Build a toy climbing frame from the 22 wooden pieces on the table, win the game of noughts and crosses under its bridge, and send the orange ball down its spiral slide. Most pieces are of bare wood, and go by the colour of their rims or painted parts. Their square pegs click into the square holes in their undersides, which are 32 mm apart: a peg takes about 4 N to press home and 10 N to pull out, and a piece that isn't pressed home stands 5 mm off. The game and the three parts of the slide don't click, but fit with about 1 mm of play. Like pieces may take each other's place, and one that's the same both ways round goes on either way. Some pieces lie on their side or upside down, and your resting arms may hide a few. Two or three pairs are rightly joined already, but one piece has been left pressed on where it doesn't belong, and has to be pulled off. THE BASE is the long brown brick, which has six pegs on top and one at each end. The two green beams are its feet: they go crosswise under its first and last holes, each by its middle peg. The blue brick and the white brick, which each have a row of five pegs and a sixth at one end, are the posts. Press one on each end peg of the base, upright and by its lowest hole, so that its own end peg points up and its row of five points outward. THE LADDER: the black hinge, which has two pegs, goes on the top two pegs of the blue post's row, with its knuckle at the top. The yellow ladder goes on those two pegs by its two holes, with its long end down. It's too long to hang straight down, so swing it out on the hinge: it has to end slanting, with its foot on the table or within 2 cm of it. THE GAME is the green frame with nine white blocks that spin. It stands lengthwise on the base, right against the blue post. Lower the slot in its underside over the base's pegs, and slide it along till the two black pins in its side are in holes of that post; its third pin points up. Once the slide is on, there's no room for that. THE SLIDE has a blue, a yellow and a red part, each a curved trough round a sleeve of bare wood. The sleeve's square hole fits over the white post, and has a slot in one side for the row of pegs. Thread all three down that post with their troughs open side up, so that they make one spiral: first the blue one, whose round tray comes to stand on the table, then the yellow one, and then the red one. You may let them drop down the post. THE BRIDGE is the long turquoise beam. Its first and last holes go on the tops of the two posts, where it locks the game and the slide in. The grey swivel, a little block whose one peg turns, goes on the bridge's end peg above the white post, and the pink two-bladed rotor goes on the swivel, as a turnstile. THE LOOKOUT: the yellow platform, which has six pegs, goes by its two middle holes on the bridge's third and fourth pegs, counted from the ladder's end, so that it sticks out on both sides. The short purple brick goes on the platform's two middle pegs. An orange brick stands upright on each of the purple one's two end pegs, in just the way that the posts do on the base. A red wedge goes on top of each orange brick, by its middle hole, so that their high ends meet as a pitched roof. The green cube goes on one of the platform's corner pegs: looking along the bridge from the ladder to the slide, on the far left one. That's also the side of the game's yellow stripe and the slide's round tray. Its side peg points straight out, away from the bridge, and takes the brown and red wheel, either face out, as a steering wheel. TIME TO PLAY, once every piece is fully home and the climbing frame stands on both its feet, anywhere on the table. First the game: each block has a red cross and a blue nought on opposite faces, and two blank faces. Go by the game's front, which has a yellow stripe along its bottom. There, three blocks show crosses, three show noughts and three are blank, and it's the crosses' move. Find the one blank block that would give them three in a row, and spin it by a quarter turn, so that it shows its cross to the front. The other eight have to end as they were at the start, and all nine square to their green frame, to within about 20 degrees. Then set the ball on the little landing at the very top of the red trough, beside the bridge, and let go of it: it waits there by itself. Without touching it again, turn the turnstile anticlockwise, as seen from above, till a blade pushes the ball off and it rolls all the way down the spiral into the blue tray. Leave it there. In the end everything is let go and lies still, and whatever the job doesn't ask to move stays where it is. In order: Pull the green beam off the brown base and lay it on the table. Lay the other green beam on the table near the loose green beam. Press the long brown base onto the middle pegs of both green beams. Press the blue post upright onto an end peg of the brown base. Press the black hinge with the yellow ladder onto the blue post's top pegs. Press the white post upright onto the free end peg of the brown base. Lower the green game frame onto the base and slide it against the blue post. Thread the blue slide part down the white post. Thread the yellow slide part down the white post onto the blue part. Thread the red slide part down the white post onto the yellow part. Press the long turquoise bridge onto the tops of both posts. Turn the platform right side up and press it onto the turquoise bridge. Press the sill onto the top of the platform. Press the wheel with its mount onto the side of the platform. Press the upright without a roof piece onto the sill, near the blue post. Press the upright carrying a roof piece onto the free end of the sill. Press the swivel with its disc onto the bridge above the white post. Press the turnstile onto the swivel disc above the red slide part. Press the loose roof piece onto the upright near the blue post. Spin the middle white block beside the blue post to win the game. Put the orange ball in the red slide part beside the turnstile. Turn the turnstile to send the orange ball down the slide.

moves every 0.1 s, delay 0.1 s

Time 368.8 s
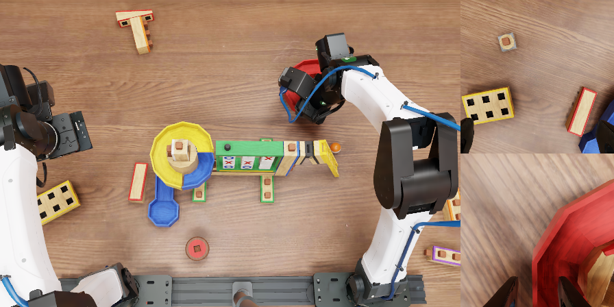C572 R542718348478597512548500588029 L418674311491595529595499532085

R499502499
R499502499
R499502499
R499502499
R499502499
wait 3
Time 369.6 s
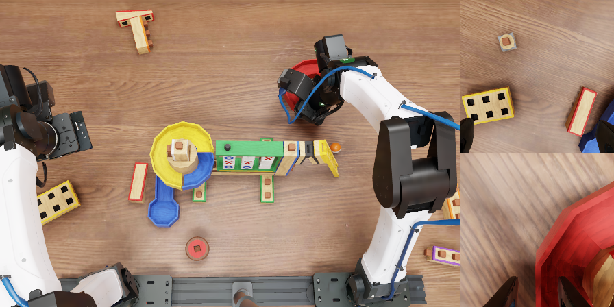C572 R542719347479597512548500588029 L418674311491595529595499532085

hold
R500500500500500500472
R500500500500500500472
R500500500500500500492
hold
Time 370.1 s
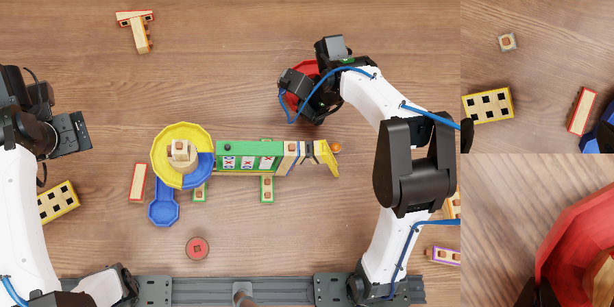C572 R542719347479597512548500588003 L418674311491595529595499532085

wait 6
R498480504502500500498
R497460507504500501498
R480447508506496500498
R463438512509493500498
R448432512512490500498
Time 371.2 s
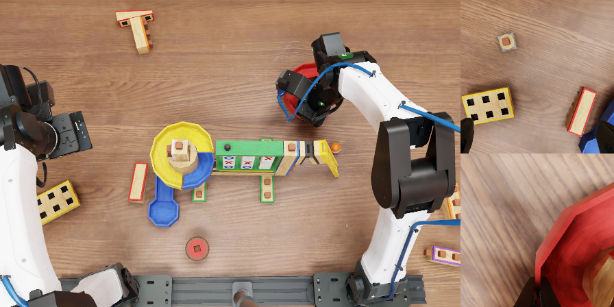C572 R540716344480598505546505589003 L418674311491595529595499532085

R445431508513489500498
R448433502513490500498
R450434498512490500498
R452434492512490500498
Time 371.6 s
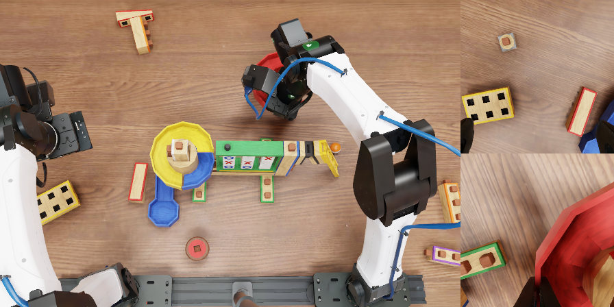C572 R521703342482598505532501595003 L418674311491595529595499532085

R452434490512490501498
R454435484512490502498
R456435481512490502498
R459437476511490502498
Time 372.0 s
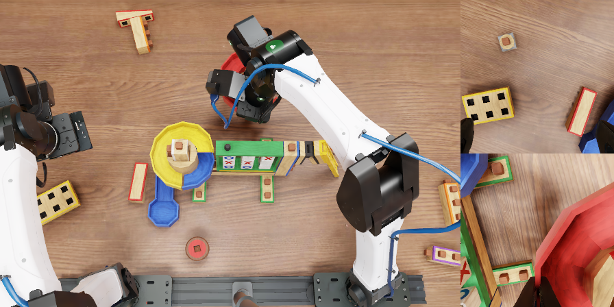C572 R505691334484599505518497598003 L418674311491595529595499532085

R461436474512490503498
R464438470511490504498
R467440466511491504498
R473444468510492504498
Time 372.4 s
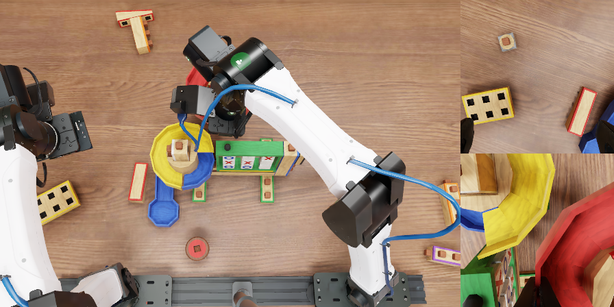C572 R491679322485599507503494600003 L418674311491595529595499532085

R478448471510493504498
R483452475509494505498
R485460474508493503498
R484466470506492502498
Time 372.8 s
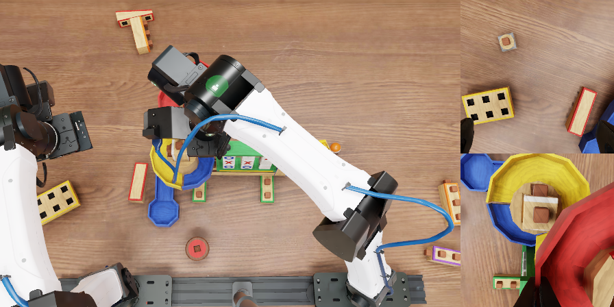C572 R483670309485599508492491599003 L418674311491595529595499532085

R484471472505492501498
R485484477504492500498
R487497483502493498498
R490503486501493496498
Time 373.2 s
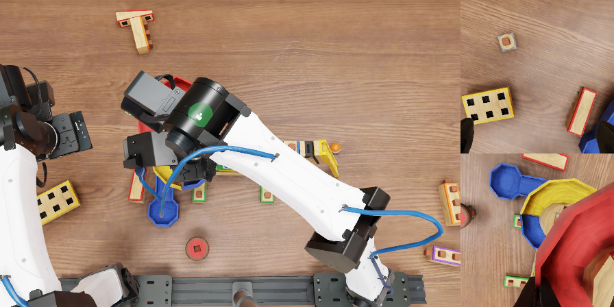C572 R477665298486599508481489598003 L418674311491595529595499532085

R493502488500494496498
R497497494501496498498
R500499499501497498498
R502502501
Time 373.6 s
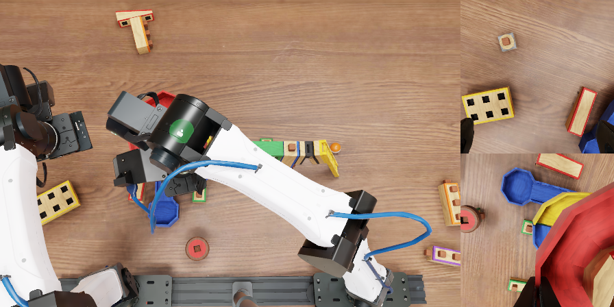C572 R474667294488599507476491597003 L418674311491595529595499532085

R502505502
R503505501
R502505502
R502501501
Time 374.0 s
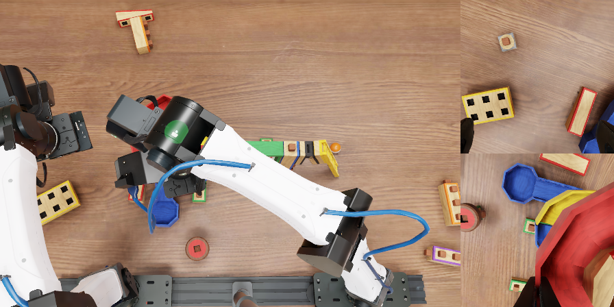C572 R475672294491599505475493597003 L418674311491595529595499532085

R503496501502499502498
R503489501503499503498
R502485501503499504498
R502483502504499504498
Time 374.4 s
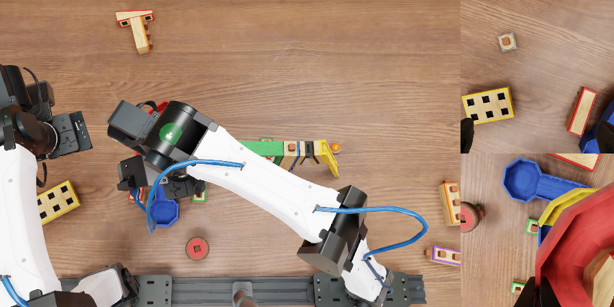C572 R475676294494600504475495597003 L418674311491595529595499532085

R501482502504499504498
R501482502504499504498
R501482502504499504498
R501482501503499505498
R501484501503499504498
R500489501502499503498
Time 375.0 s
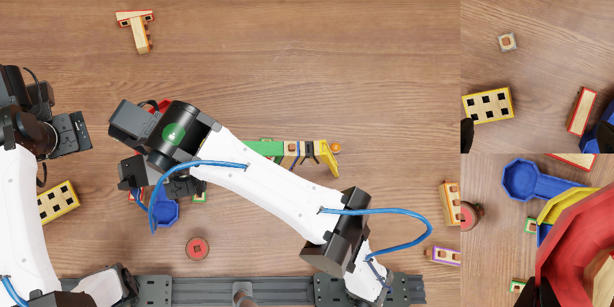C572 R475674294492600505475493597003 L418674311491595529595499532085

R499496502
R498500502
R498500502
hold
